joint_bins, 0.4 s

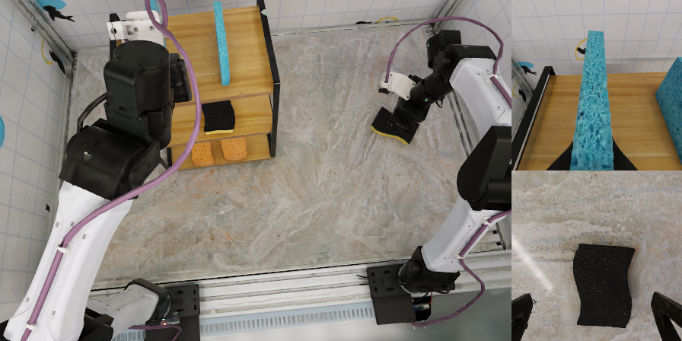R joints -9 118 97 -65 -12 -66, 408 -338 94, 9 19 -98, 84 -54 -2, 95. L joints -29 82 99 -43 -29 -11, 388 189 424, 92 5 -38, 4 -100 -3, 8. Camera 28 58 873, 32 -2 -95, -9 -100 -1

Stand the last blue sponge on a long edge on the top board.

128 129 129 127 128 128 255 128 128 128 128 128 128 8
